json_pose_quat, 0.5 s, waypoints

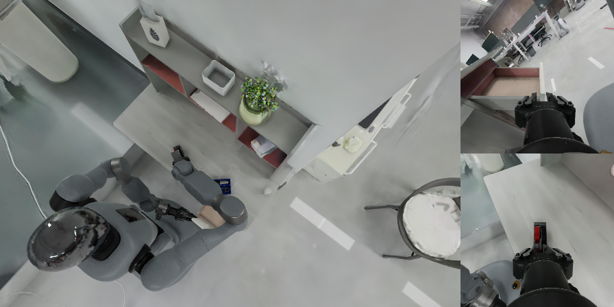R 404 123 63, 21 39 -89, 88 -48 0, 14. L 184 -122 -184, 31 -87 -39, -79 0 -61, 28. Camera 288 -314 1611, 20 15 -97, 62 -79 0
{"right": {"position": [0.404, 0.123, 0.063], "rotation": [0.119, -0.837, -0.496, -0.197], "gripper": 0.014}, "left": {"position": [0.184, -0.122, -0.184], "rotation": [0.139, 0.468, -0.692, 0.532], "gripper": 0.028}}

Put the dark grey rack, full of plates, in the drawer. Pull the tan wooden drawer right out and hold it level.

{"right": {"position": [0.406, 0.124, 0.063], "rotation": [0.120, -0.837, -0.496, -0.199], "gripper": 0.000}, "left": {"position": [0.182, -0.122, -0.186], "rotation": [0.141, 0.465, -0.694, 0.531], "gripper": 0.000}}
